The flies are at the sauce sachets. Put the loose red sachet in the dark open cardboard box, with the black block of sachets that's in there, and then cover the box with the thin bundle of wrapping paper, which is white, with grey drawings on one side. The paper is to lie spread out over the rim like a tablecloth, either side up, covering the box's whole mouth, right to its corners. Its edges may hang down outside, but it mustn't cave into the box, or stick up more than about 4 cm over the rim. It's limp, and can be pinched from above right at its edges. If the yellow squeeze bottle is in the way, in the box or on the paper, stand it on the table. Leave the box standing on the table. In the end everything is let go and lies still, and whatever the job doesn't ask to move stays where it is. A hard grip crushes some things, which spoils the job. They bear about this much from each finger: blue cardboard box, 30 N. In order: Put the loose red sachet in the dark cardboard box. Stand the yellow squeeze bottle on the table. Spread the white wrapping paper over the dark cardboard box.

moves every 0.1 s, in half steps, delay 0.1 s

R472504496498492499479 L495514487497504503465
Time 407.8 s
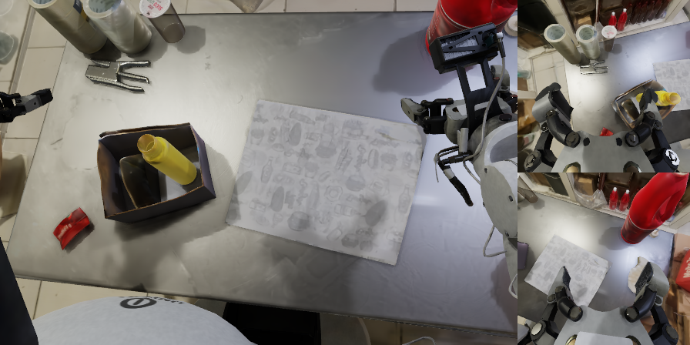C571 R544648322484561578598499521121e569644204 L375639336529557577594500465120e341648225

R445508494498486499479 L492530475493508506465
R428508492497480497486 L488540468491508506476e472474457
R426508493497480497500 L488540466491508506494e465466455
R426508493497480497500 L484542465490508509500
R426508493498480499500 L488542466489508507500
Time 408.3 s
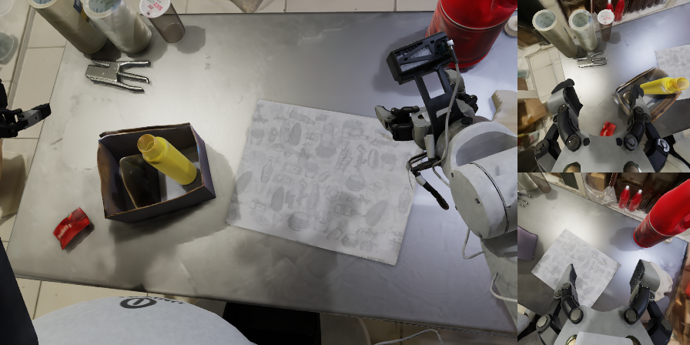C571 R530650320475563574594498534101e570643207 L373646330532563571591501458086e337645218

R428508492498482499500e510486524 L488540466489508507500
R428508492497482497500e509486529 L488540466489508507500e479472464
R428508492497480495500 L488540466491508506500e477466462
R426506493497480497500 L486542466490510509500
R426506493498482499500 L488542466489510507500
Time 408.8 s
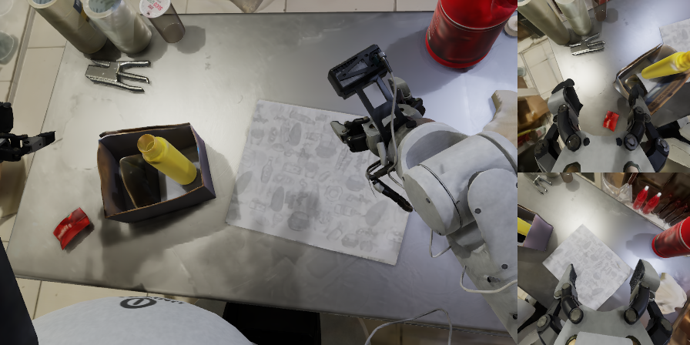C571 R513652318465566567587497549101e571641214 L370655322533570563587503451086e334640210

R426506493498482499500 L486542466491508506500
R426506493498480499500e490502544 L485542464491506506500e493482469
R426506493497480497500e490500545 L488542466491506506500e489476470
R429506494497482497500 L488540466491508506500
R427506495498482499500 L488540466489508507500
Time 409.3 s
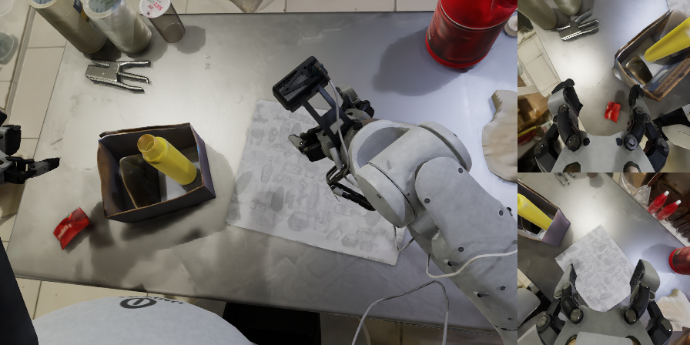C571 R495654316456569558578497562101e567643224 L368665314533576556583504445086e333637204

R427506495498482499500 L486540466489508505500
R428508492497480497500e482498547 L485542464491508506500
R426506493498480499500e485492549 L485542464491508506500
R429508494497482497500 L488540466491508504500e493482481
R428508492497482497500 L486540468491508506500e492480483
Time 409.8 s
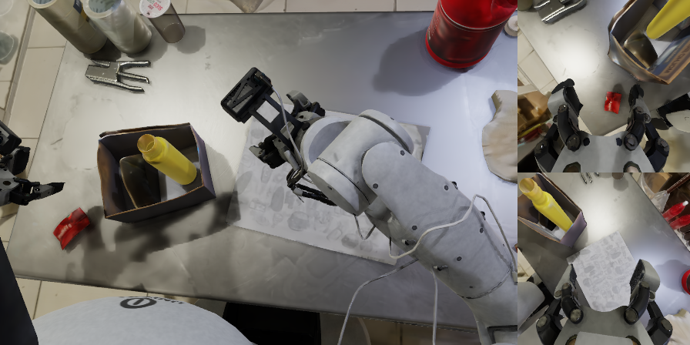C571 R477657314449571549567497574101e561645236 L365675305533582547578504438086e333635199

R426508493498480499500 L485542464489508507500
R429506494498480499500e475490549 L488540466489508507500
R429508494497482497500e477482551 L488540466489508507500
R431508494499482496500 L490542465489510507500
R428508492498482499500 L487542464489510507500
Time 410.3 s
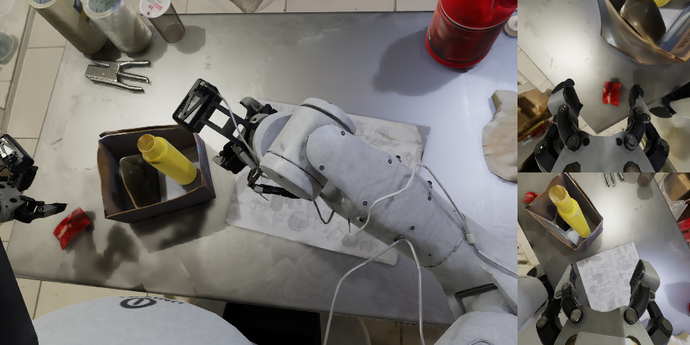C571 R459659313444573538554498584101e553644247 L362684297531587538573503432086e332632195

R428508492497482497500 L488540466489508507500
R428508492497482497500e464480547 L488540466491508506500
R456504496498488499500e487472534 L495526479495506503500
R467504500500490498500 L495522481494504501500e491484498
R463504498500490498500 L493522481493506504500e488480501
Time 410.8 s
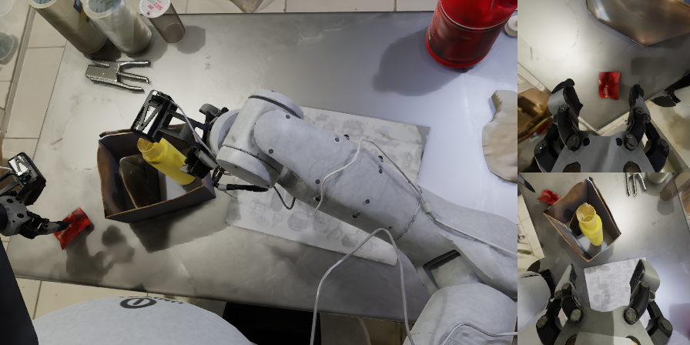C571 R445661311440575528542499591101e545642257 L359692291529591530568502427086e332631193

R457504494498490499500 L491526478493506504500
R472504496500494498500e491480523 L496518484497504503500
R479504497500494498500e497474521 L497514486496502501500
R484504500500494498500 L499512486496502501500e490482502
R482502500 L497512488496502501500e486478503
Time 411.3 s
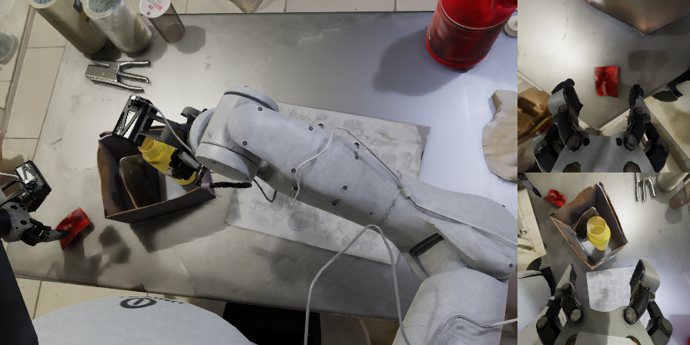C571 R437662310440576524536499593101e542639262 L358696287528593525565501424086e331628193

R481502498500496500500 L495512489497502503500
R485502497500496498500e495484514 L496510491497502503500
R487500499500496498500e497480515 L498510492
R488500501500496500500 L498510492496502501500
R488502501 L498510492e489482505
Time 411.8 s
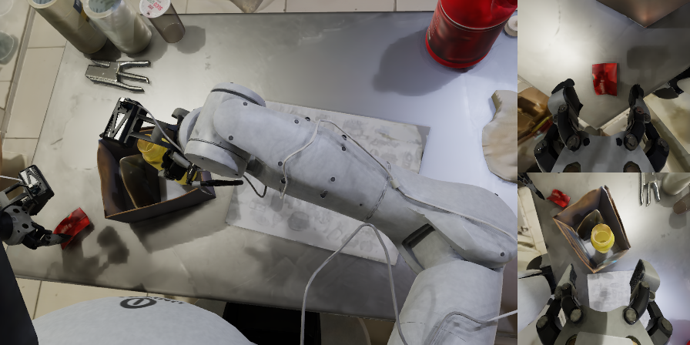C571 R433662310439577521532500595101e540636264 L357699285527594523564500423086e329625194

R491502498 L499506494e489480505
R496500499 L497504495
Re501488506 L497502497
Re501488506
hold
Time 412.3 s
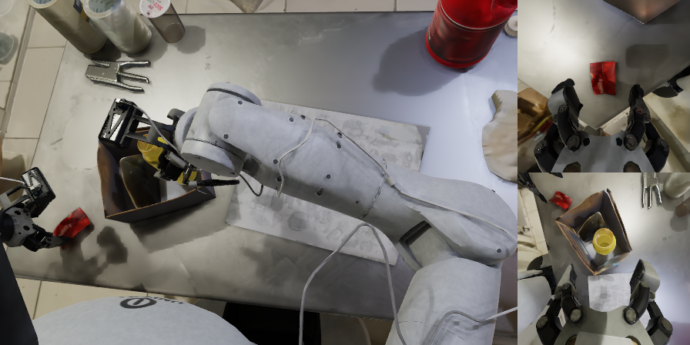C571 R432662309439576520531500595101e539636265 L357700284527594521563499423086e328623194

hold
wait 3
R484520504 L498520500500498500500
R469540507 L498538499500494500500
R474532502 L501528496
R478528501 L501524498
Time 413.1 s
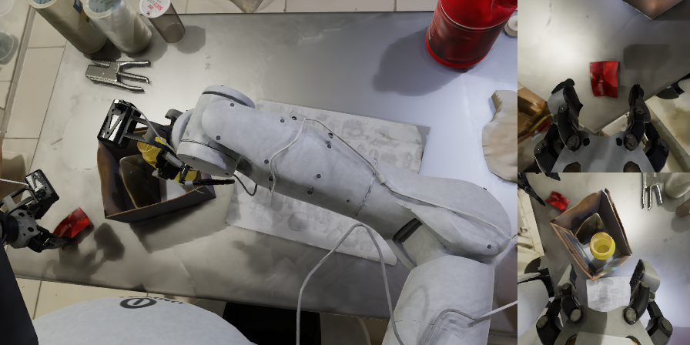C571 R429666311439576521532500595101e537636266 L356704284526594522565499424086e328624194

R477528505 L500526502
R474532502 L502528500500498500500e496500509
R484520500 L502516500e496494507
R485516499 L500514498
R486516501 L500516498
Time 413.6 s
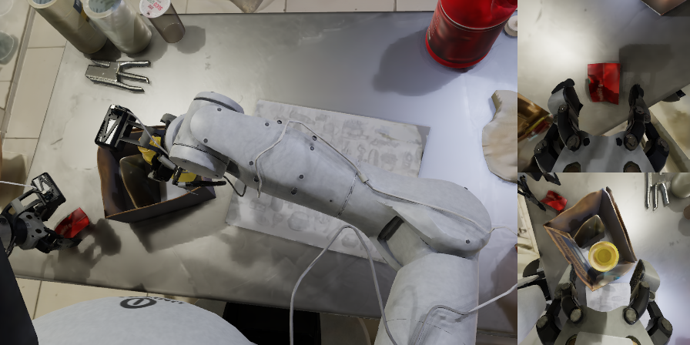C571 R424672312439576521532500595101e532638266 L356709284526594523566500425086e328625195

R486516501 L502514500
R490512500 L502510500
R490510500 L502510501
R490510500 L500510502
R490510500 L500508502
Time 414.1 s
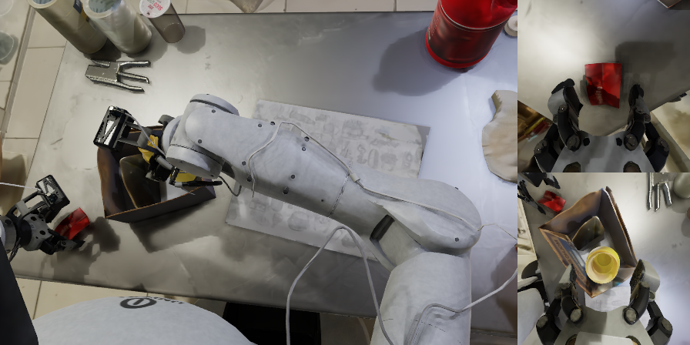C571 R422675313439576521532500595101e530639267 L356712284526594523566500425086e329626196

R491512498 L502508500
R493508497 L502506500
R497504497
hold
hold
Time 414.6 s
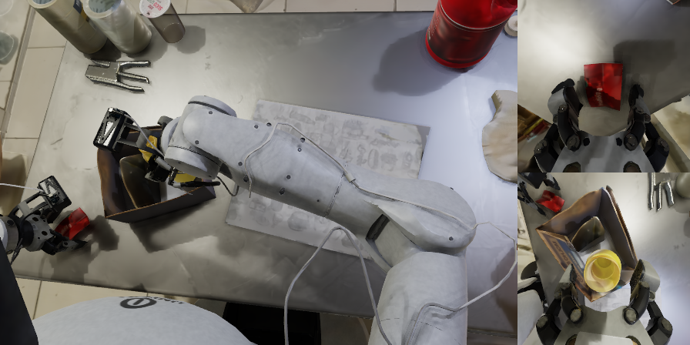C571 R421677313439577521532500595101e529639267 L356714284526594523566500425086e329626196

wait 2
R498500499500498500460 L500500500500500500460
R498500499500498498460 L500500500500500500460
R498500500500500498460 L500500500500500500460
R500498502500500500460 L500500500500500500460
R500498502500500500460 L500500500500500500460
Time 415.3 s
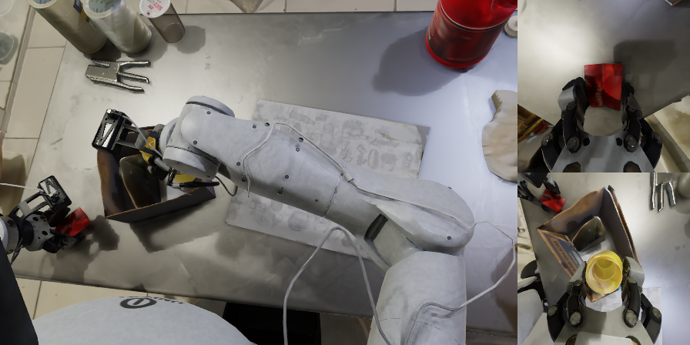C571 R420677313439577520531500595059e529639267 L356714284526594523566500425058e329626196

R500498502500500500460 L500500500500500500460
R500498502500500500460 L500500500500500500460
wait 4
R500470498
R500440498
R497436503
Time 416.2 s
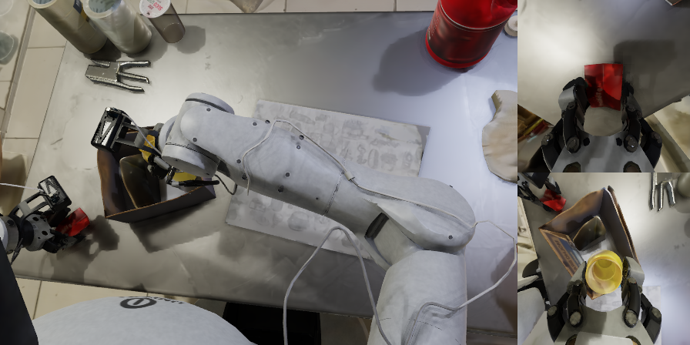C571 R421674313440577519531501595059e529638268 L356714284526594523566500425058e329626196

R499438502
R500432500
R497420503
R497446503
R501448504
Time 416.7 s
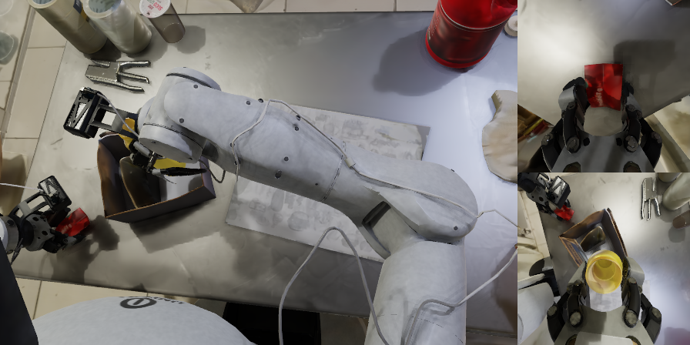C571 R420657313439577520531500595059e528632272 L356714284526594523566500425058e329626196

R505438505
R502420510e503444522
R502450508e508450517 Le493492506
R515468529504504499490 L504470501e490482500
R529476545500508498490 L506440501
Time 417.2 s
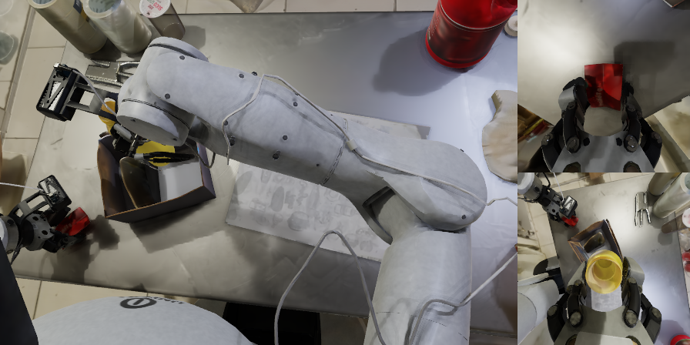C571 R421644314439577520531500595059e528623275 L356713284526594523566499425058e328625196

R523476538500508500490 L505446505
R521488536500506500490e517470504 L512450507500506502490
R524498540500506500490e519470502 L520440508499508502490
R531500546501508498490 L522434513501510504490
R528502543502508500490 L526436513499510504490
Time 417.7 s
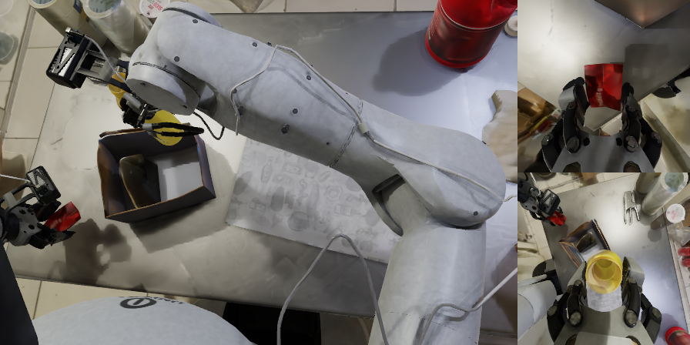C571 R426640324440577523536500593059e530617276 L360699285526594521564499423058e326620197

R528502543500506500490 L532436513499512504490
R528502543500508500490 L530438515501512504490
R527502545500508500490 L535440518501512504490
R529504547500508500490e508482500 L542440521499514504490
R527504543500508500490e509482502 L539448520501512504490
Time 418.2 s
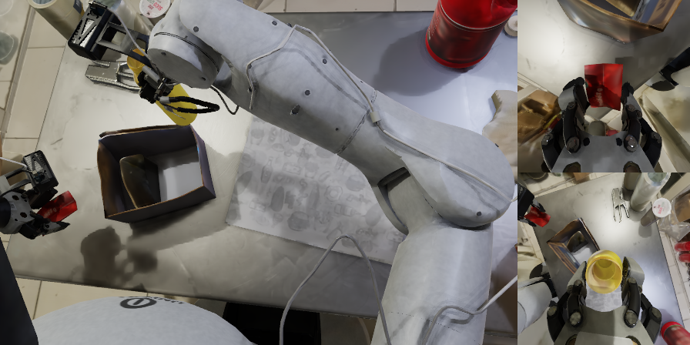C571 R433641334441577526541500591059e532616276 L367684288525595516556499417058e322614205

R532510550501508498490 L541454519501512506490
R536514555500508500490 L550456521499514504490
R539520561500510500490 L555464524499516504490
R539522561500512500490 L555472524499512506490
R536526559500512500490 L554482520497512507490
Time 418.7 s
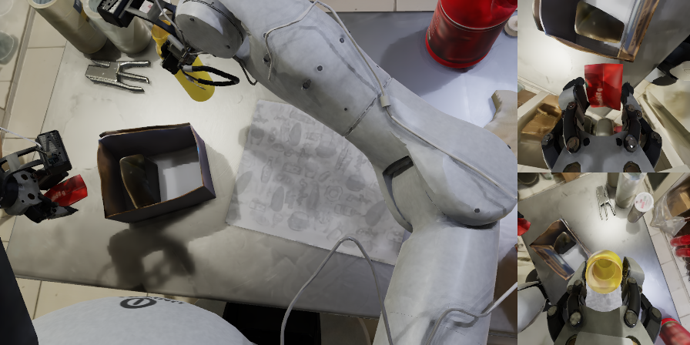C571 R441643347443576531547500588059e532614276 L379673293524596513547500412058e319602221

R536530557500510500490 L556488522499514504490
R536536555498508499490 L554496522499512504490
R536538555498510499490 L554502520497510505490
R533538554500510500490 L554504522497510507490
R535538553500510500490 L557504524497510507490
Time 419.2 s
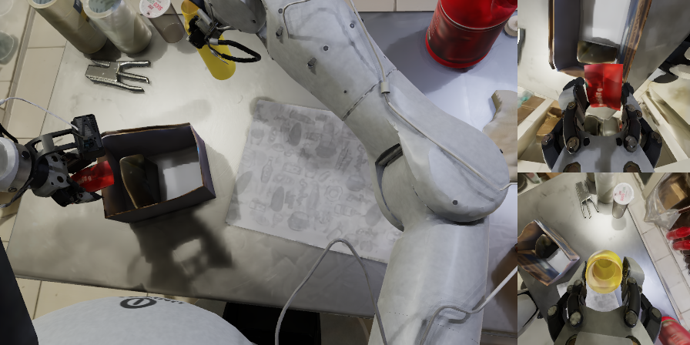C571 R449650361446576535554500584059e529614277 L394671299522597510539500408058e325580244

R535544551498510499490 L559504523499512504490
R533544552498510499490 L559504523499512502490e553476568
R529550545500510500490 L559506523499510502490
R525556537500508500490 L561506523499510504490
R514542517 L538504514499506502490
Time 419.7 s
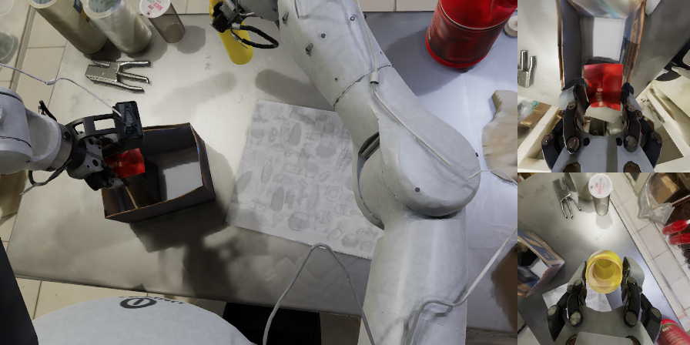C571 R457660374449576539561500580059e523615278 L408672305520598506530500405058e338571261

R508542506 L534504513499506502490
R503544503 L534506513499506502490
R504552501 L538504512498506500490
R502534500 L524504507
R502526500 L520504508500504500490
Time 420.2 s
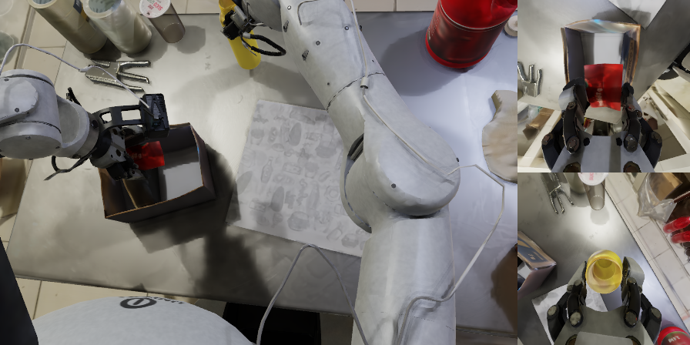C571 R459669376449576540561500579059e520617278 L416672308518598504526500403058e347569269

R500526500 L522504505
R501528498 L522504505500504500490
R500524498 L517504504
R501520498 L515502503
R501518498 L515502503498502500490
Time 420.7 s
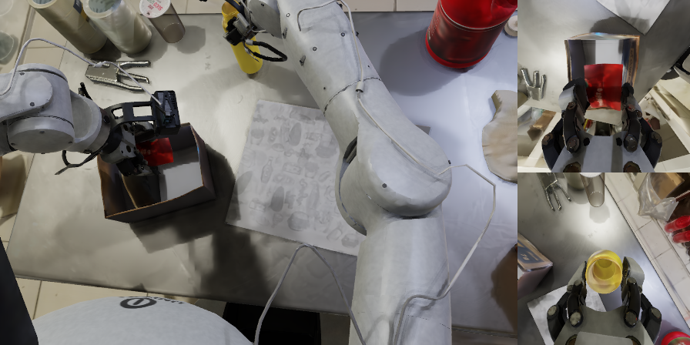C571 R459674376449576540562500579059e518619278 L420673310518598504524500403058e351569272

R501518498 L513502503
R502518500 L513504503500502502490
R500516498 L510504500
R500510498 L506502499
R500506498
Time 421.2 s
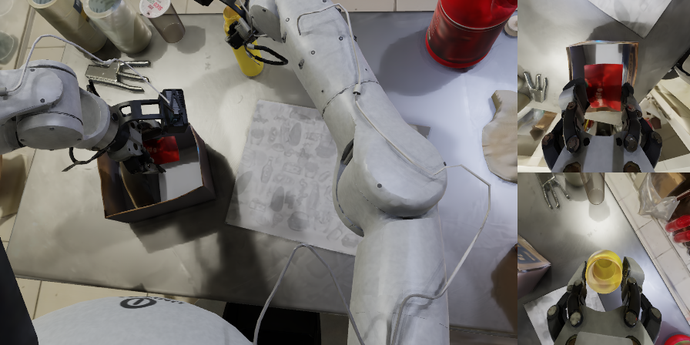C571 R459677376449576539561500579059e517619278 L423673310517598504522500403058e354569274

R502506500
R502506500
R500504498
hold
hold
hold
